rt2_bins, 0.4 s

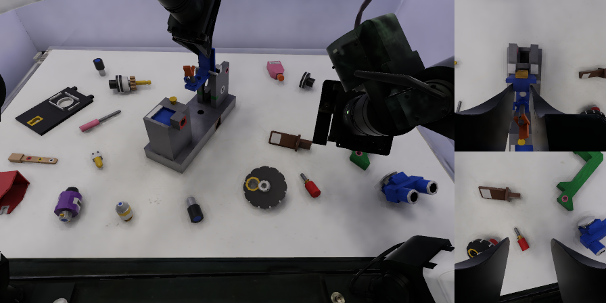R 236 -249 138, 68 -19 -71, -24 -97 2, 62. L 448 3 196, 61 -34 -72, -46 -89 3, 22. Camera -85 -25 483, 64 -4 -76, -3 -100 3

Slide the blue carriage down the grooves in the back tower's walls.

0 128 128 128 128 128 128 81 128 128 122 128 128 128 255
